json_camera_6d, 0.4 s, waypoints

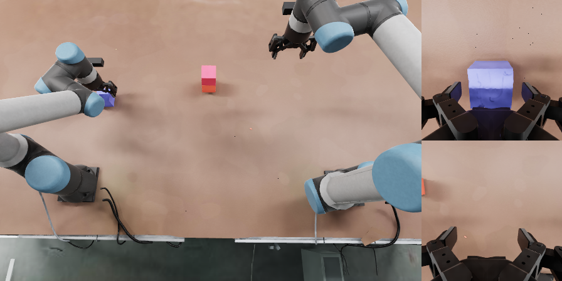R 266 -293 908, 2 31 95, 100 -1 -1, 85. L -462 -195 1129, 0 32 95, 100 0 0, 85. Camera 1060, -1 -32 -95
{"right": {"position": [0.266, -0.293, 0.908], "rotation": [-0.002, -0.949, 0.315, 1.000, -0.007, -0.014], "gripper": 0.085}, "left": {"position": [-0.462, -0.195, 1.129], "rotation": [-0.002, -0.948, 0.319, 1.000, -0.003, -0.004], "gripper": 0.085}}

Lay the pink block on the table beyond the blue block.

{"right": {"position": [0.267, -0.293, 0.908], "rotation": [-0.002, -0.949, 0.315, 1.000, -0.006, -0.013], "gripper": 0.085}, "left": {"position": [-0.406, -0.232, 1.052], "rotation": [-0.002, -0.949, 0.316, 1.000, -0.005, -0.010], "gripper": 0.085}}
